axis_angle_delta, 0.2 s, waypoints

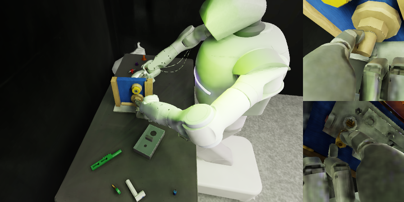R 510 -86 79, 0 94 -35, -98 8 20, 14, tips -47 -80 195, -46 -102 195, -29 -73 101, -9 -76 96, 11 -84 87. L 491 21 82, 37 -92 -12, -15 6 -99, 16, tips -42 84 192, -44 113 194, -23 80 98, -2 81 92, 15 86 84. Camera 364 727 826, 4 -70 -72, -100 -5 0

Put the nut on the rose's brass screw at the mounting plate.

right position: 0.0 0.3 -0.1; rotation: -0.32 0.95 -0.03 0.4; gripper: 0.0; thumb: 0.0 0.0 0.0; index: 0.0 0.1 0.0
left position: 0.0 0.0 0.0; gripper: 0.0; thumb: 0.0 0.0 0.0; index: 0.0 -0.1 0.0; middle: 0.0 0.0 0.0
